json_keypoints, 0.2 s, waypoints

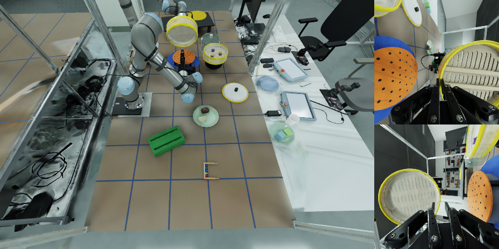R 396 -87 278, 0 96 30, 0 30 -96, 33. L 397 25 313, 0 -94 -33, 0 -33 94, 8. Camera 424 -1125 998, 0 49 -87, 100 -1 -1
{"right": {"points": [396.8, -202.0, 242.3, 396.4, -95.2, 302.9, 396.5, -79.6, 252.7]}, "left": {"points": [396.1, 138.1, 352.7, 396.6, 20.4, 325.8, 396.5, 29.8, 299.3]}}

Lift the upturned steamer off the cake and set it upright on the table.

{"right": {"points": [397.6, -197.2, 243.4, 397.3, -91.3, 305.6, 397.3, -75.0, 255.7]}, "left": {"points": [396.1, 136.7, 350.1, 397.3, 19.2, 323.7, 397.2, 25.2, 304.5]}}
